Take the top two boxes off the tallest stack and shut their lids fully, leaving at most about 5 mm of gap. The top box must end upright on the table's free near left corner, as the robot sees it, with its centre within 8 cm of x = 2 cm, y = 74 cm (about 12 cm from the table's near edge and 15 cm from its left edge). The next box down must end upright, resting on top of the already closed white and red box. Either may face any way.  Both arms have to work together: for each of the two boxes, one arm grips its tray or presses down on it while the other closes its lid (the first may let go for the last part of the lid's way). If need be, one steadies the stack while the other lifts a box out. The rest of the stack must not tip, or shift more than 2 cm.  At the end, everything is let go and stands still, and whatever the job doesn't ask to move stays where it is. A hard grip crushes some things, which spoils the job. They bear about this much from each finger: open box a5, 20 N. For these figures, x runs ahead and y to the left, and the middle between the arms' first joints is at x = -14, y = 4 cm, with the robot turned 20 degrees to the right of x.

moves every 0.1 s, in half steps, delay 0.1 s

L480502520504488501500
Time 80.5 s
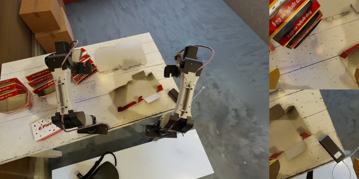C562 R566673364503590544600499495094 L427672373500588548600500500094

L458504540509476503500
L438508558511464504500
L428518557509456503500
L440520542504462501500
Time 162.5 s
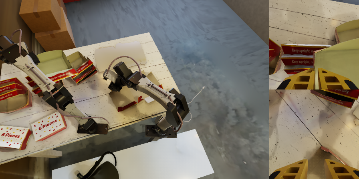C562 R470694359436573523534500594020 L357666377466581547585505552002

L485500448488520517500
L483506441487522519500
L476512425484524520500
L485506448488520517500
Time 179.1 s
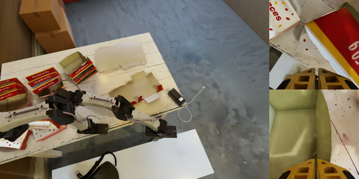C562 R387719328428569492501513599002 L361691295480594527562491578002

L510500561502494494500
L506504549501494496500
L503506539
L504506536498496499500
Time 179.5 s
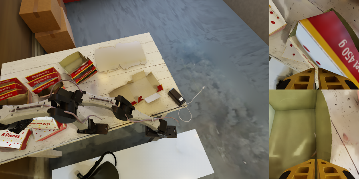C562 R387719328428569492501513599002 L363693304484594529560486579002

L504502531
L501500526497498501500
L501500522
L501502520497500501500
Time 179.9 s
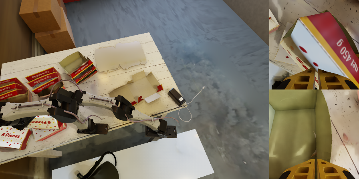C562 R387719328428569492501513599002 L363694307486595529559484579002

L503502520
L501500522497500501500
L500498517
L500494513
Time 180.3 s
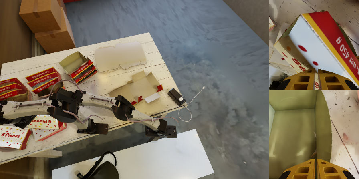C562 R387719328429570492501513599002 L364696310488595529559483579002

L499494508
L497492508
L497492508
L497492508498502506500
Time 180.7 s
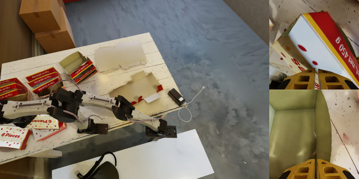C562 R387719328429570492501513599002 L364696310488595529558483580002

L498492506
L499494502
hold
hold
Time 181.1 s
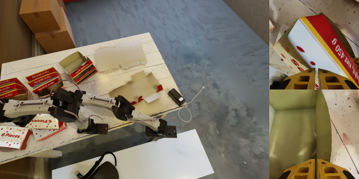C562 R387719328429570492501513599002 L364695311487595528559485579002

hold
R499500502500500500514
R499500502500500500511
R497496503499500502505
R496494505
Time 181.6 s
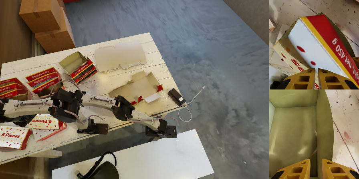C562 R388720327430571491500512599013 L364695311487595528559485579002

R498494506
R498496506
R498496506
R498496506
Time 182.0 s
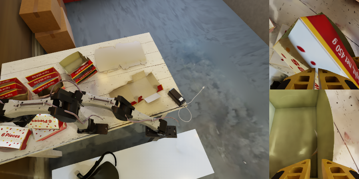C562 R388719327429570491500512599013 L364695311487595528559485579002

R499498504
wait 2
R502494501
R502490501
R506482502
R510478502
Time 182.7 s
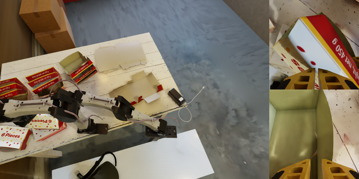C562 R387718328428569492500512599013 L364695311487595528559485579002

R519474505
R526460511
R543444518
R558428521
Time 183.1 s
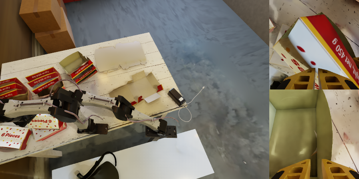C562 R389719329431572491501514599013 L364695311487595528559485579002

R572402520500500506500 L502516513
R577384517502498511500 L504532525
R567392509502496511500 L512540526
R570402506504496508537 L518552521499496491500
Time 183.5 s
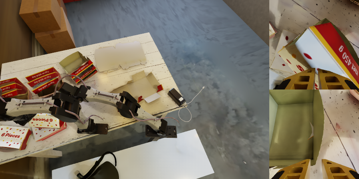C562 R398712332431572491503515599013 L362697314483594528561487578002

R573420503502496505537 L517558519499494491500
R576432502503496503517 L519558518499494491500
R558442500 L518544509500494489500
R552442498502496505500 L516536504499496491500
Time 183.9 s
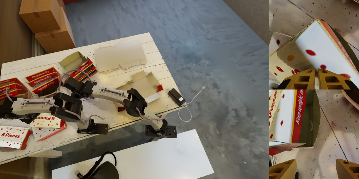C562 R407702335429570492502514599050 L363705318484595528561487578002

R551450495 L514534503498496493500
R552454498 L516534504498496493500
R548452498 L516532502498496493500
R542456496 L513526498498496493500
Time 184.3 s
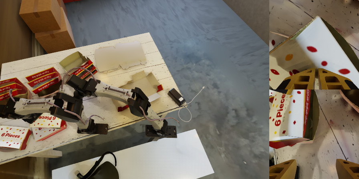C562 R411699335429570491502514599050 L363708318484595528560487579002

R534462493 L513526498498498493500
R529468491 L513530500498498493500
R526472493 L515532501498498493500
R526474493 L515532501498498493500
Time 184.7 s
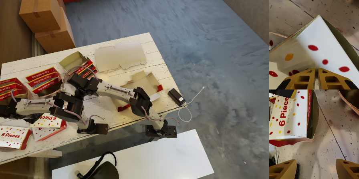C562 R412698335429570491501514599050 L364710319484595528560487579002

R524474492 L515530499500498494500
R526474493 L513524498500498494500
R519470494 L513518498500498494500
R511476498 L513514498500498494500
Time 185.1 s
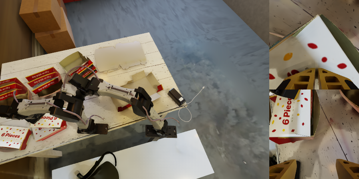C562 R415695335429570491501514599050 L364712319484595528560487579002

R505490498 L513514498500498494500
R503506499 L513514498500498494500
R500512500 L513516498500498494500
R500508500 L509512499499498496500
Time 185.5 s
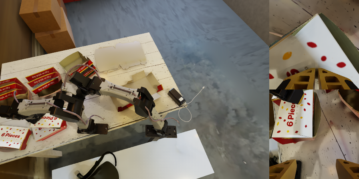C562 R416693334428569491500513599050 L365713319485595528560486579002

R497506501 L505506498
R497506501 L504506499
R497506501 L504506499
R497506501 L503506499
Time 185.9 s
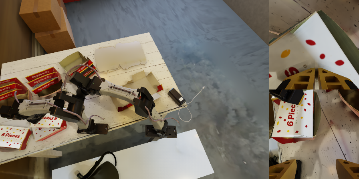C562 R416694334428569491500513599050 L365713319485595528559486579002

R497504501 L503506499
R498504499 L503506499
R497504501 L503504499
R497504501 L503504499
R497504501 L503504499
R497504501 L503504499
R497504501 L503504499
R497504501 L503504499
R497504501 L503488499
R497504501 L501472498
L492446493500500500540
L473422488499500508540
L449392477502500518540
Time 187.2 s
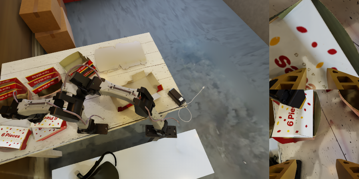C562 R416694334428569491500513599050 L369710319493596527558482579041

L443378462501500520540
L443384458503502522540
L447396464503504522521
R500496500 L463430478502506518506
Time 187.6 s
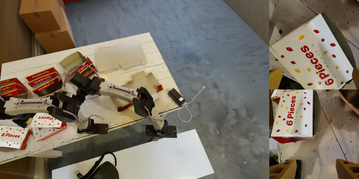C562 R416694334429569491500513599050 L363694312489596526556484581093

R500496500 L472456490503506516500
R500496500 L482472498503506514500
R500496500 L482474498504504512500
L482474498504504512500
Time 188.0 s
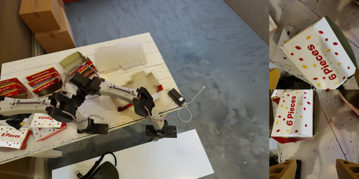C562 R416694334429569491500513599050 L362692311488596526558485580094

L481474499504502512500
L487478502503502510500
L491486501502502507500
L496492501
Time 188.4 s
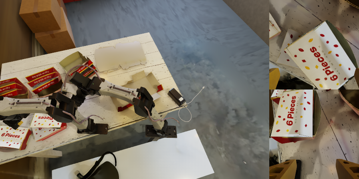C562 R416694334429569491500513599050 L360689311484595528559487579094

hold
hold
hold
hold
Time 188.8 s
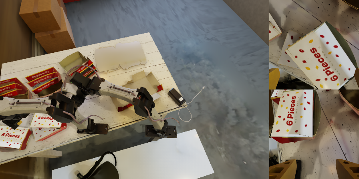C562 R416694334429569491500513599050 L360689311484595528560487579094

hold
hold
hold
hold
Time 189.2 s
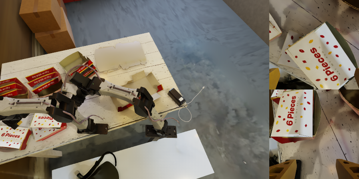C562 R416694334429569491500513599050 L360689311484595528560487579094

hold
hold
hold
hold
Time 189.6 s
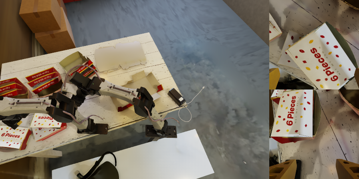C562 R416694334429569491500513599050 L360689311484595528560487579094

hold
hold
hold
hold
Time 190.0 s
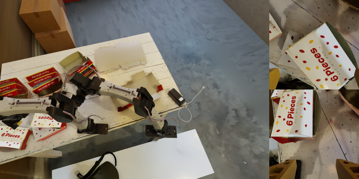C562 R416694334428569491500513599050 L360689311484595528560487579094

done
